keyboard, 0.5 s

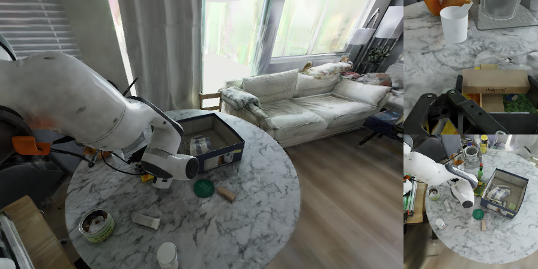R -259 552 543, -70 47 54, 61 -1 79, 74. Camera 583, 1 59 81, 100 -2 0

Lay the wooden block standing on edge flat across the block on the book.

> x14
